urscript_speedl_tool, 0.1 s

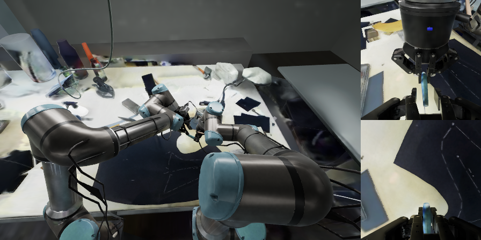R 86 800 525, -22 97 11, -45 0 -89, 17. L 38 752 550, 50 83 -25, -45 0 -89, 37. Camera 907, -1 76 65, 100 1 0

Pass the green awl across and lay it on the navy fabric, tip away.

speedl(in_tool([0.000, 0.000, 0.000, 0.00, 0.00, 0.00]), a=5) # right
rq_move(254) # right
speedl(in_tool([-0.006, 0.002, 0.016, 0.00, 0.00, 0.00]), a=5) # left
rq_move(150) # left
